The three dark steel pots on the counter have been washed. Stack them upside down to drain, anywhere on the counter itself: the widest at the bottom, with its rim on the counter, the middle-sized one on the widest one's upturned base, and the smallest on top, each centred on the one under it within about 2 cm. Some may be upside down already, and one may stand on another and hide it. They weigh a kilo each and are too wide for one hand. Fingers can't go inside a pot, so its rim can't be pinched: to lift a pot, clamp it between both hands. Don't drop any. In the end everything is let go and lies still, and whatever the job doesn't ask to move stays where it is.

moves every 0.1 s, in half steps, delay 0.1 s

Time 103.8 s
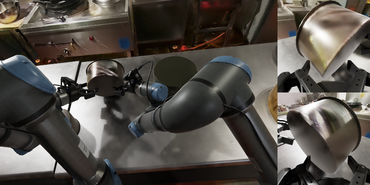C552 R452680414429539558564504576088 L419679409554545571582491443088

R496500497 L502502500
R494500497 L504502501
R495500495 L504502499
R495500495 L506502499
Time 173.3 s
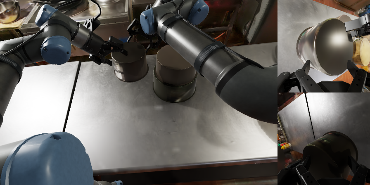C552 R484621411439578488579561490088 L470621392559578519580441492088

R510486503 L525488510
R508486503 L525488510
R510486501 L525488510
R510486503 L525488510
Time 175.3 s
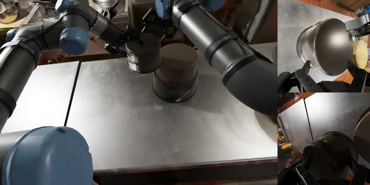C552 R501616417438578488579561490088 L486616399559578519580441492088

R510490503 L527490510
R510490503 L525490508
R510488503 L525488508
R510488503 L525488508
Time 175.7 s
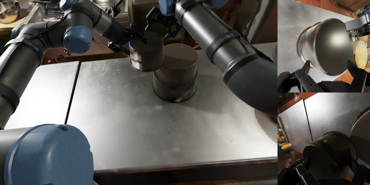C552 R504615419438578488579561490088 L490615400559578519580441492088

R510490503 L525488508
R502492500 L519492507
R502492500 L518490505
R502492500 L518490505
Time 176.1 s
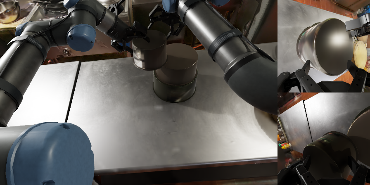C552 R507614420438578488579561490088 L493614401559578519580441492088

R504490501 L520490505
R502492500 L519492507
R502492500 L518492505
R500492500 L518490505
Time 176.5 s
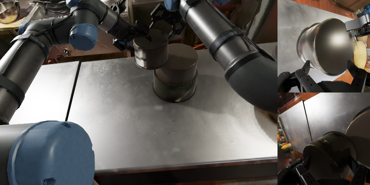C552 R509614420438578488579561490088 L495614402559578519580441492088

R500492500 L516490504
R498492500 L516492504
R498492500 L514492502
R498492498 L514492502
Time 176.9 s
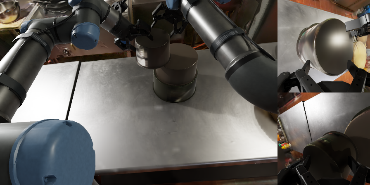C552 R511613421438578488579561490088 L496613403559578519580441492088

R496492497 L514492502
R496494497 L514492504
R496492497 L512492504
R494492497 L512492502
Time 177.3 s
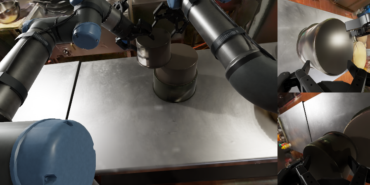C552 R512613421438578488579561490088 L497613403559578519580441492088

R494492499 L512492502
R494494499 L512492502
R496494499 L512492502
R496494497 L512492502
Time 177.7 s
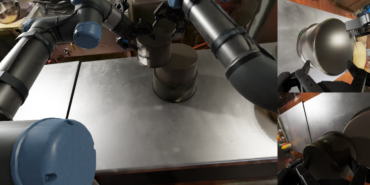C552 R512613422438578488579561490088 L498613403559578519580441492088

R496492497 L512492502
R496492497 L512492504
R496492499 L512492504
R494494499 L512494504
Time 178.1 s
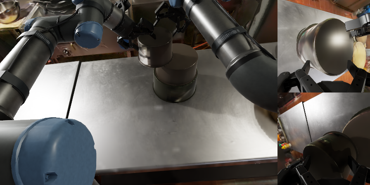C552 R513613422438578488579561490088 L499613404559578519580441492088

R492494497 L510494501
R492494497 L508494499
R491494495 L506494499
R490494497 L508494499
R490494497 L506494499
R490492497 L506494499
R490492497 L506494499
R490492497 L506494499
R490492497 L506494499
R491494495 L506494499
R491494495 L506494499
R491494495 L506494499
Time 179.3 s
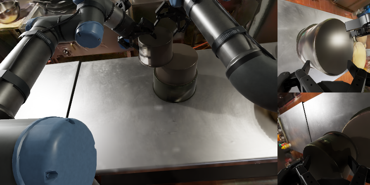C552 R514613422438578488579561490088 L499613404559578520580441492088

R490490497 L506494499
R490490497 L506494499
R498490498 L514492502
R504492501 L521490505
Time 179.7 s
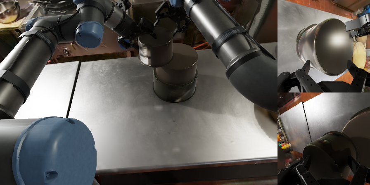C552 R514613422438578488579561490088 L499613404559578519580441492088

R510490503 L527490506
R509490505 L525490508
R510490503 L527490506
R510490503 L527490508
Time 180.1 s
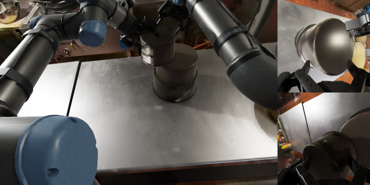C552 R517612423438578488579561490088 L503612405559578519580441492088

R510492503 L527490508
R510492503 L527490508
R510492503 L527492508
R510492503 L527492508
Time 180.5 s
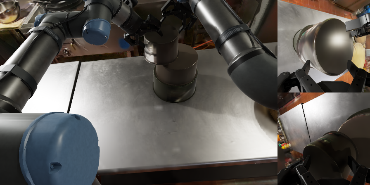C552 R520612425438578488579561490088 L506612406559578519580441492088

R510492503 L527492508
R510492503 L527492508
R510494503 L527492506
R509494505 L527492508
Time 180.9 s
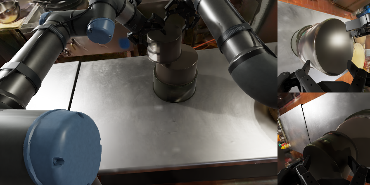C552 R524611426439578488579561490088 L510611408559578519580441492088

R510494503 L527492506
R509494505 L527494508
R510496503 L527494506
R509496505 L527496508
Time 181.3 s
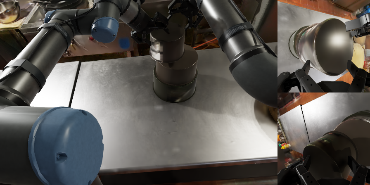C552 R527611427438578488579561490088 L513611409559578519580441492088

R510496503 L527496506
R510498503 L527496506
R510498503 L527498506
R510500503 L527498506
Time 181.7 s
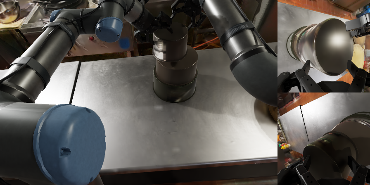C552 R531612428438578488579561490088 L517612410559578519580441492088

R509500505 L525500508
R510502503 L525500506
R508502503 L525500506
R508504503 L525502506
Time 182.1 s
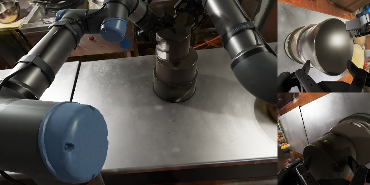C552 R534613430438578488579561490088 L520613411559578519580441492088

R508508503 L523504505
R508508503 L523506505
R506508503 L521506505
R504510503 L520508505
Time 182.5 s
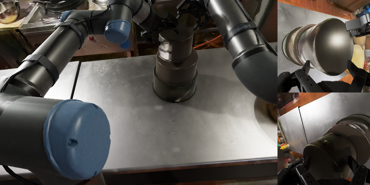C552 R537615431438578488579561490088 L523615412559578519580441492088

R498508500 L516504502
R496508499 L514504502
R496508499 L512506500
R496506499 L514508500
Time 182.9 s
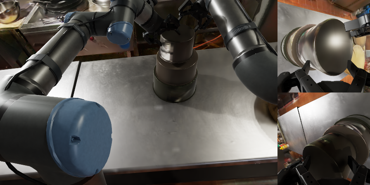C552 R539617431438578488579561490088 L525617413559578520581441492088

R496506499 L512508500
R494506499 L512506500
R494504497 L510506499
R492502497 L510504499
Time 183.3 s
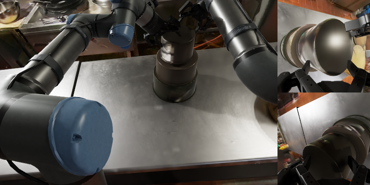C552 R540619431438578488579561490088 L525619413559578520580441492088

R492500497 L508502499
R492498497 L508502499
R492500497 L508504497
R492496497 L508502497
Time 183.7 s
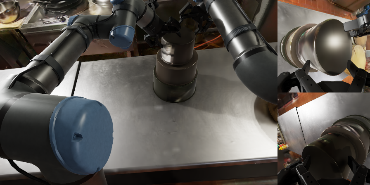C552 R540621432438578488579561490088 L526620413559578520580441492088

R490494497 L508500497
R490494497 L508500499
R492496497 L508502499
R492494497 L508502499
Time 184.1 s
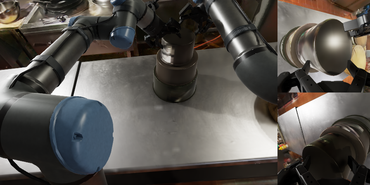C552 R540622432438578488579561490088 L526621413559578520581441492088

R490494497 L508500497
R490494497 L508500497
R490494497 L507500497
R490496497 L507500497
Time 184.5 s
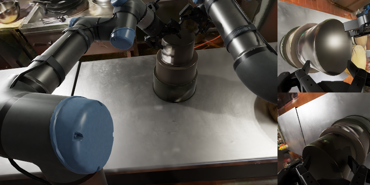C552 R540622432438578488579561490088 L526622413559578520580441492088

R490496497 L507502497
R490498497 L506500499
R492498497 L506500499
R492498497 L506498499
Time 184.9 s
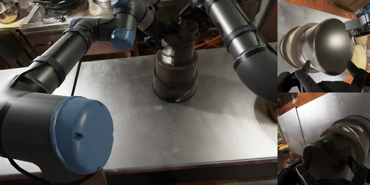C552 R540622432438578488579561490088 L526622413559578520580441492088

R492500497 L506500499
R494500497 L504500499
R494502497 L504500499
R494502497 L504500499
R494502497 L504500499
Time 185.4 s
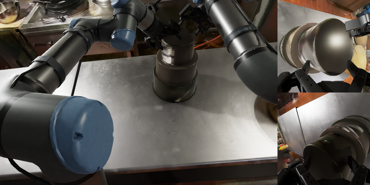C552 R540622432438578488578561490088 L526623413559578520580441492088

R500500500 L500500500
R500500500 L500500500
R492492499 L506492499
R490492499 L506492499
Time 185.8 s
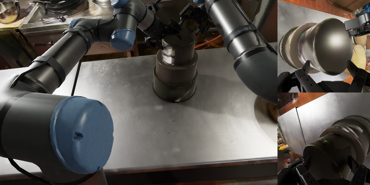C552 R541622432438577488578561490088 L526622413560578520580441491088

R492494499 L506492501
R492496499 L504494501
R492496497 L504494501
R492496497 L504494499
R492496497 L504494499
R492496497 L504494499
R492494499 L504494499
R492494499 L504494499
R492494499 L504494499
